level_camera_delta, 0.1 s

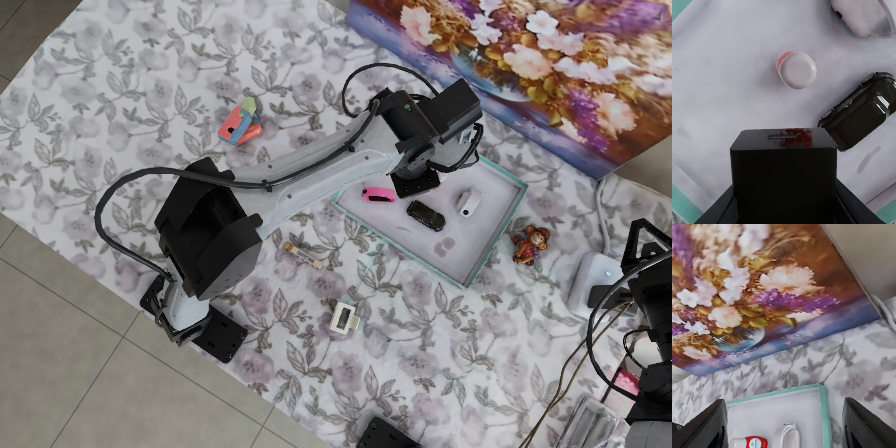R 403 520 80, 13 42 90, 65 65 -40, 58. L 128 664 220, 24 97 9, 27 2 -96, 40. Camera 769, -1 98 19, 100 1 0

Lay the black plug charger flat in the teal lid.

R500500500500500500499 L500493532498507499460
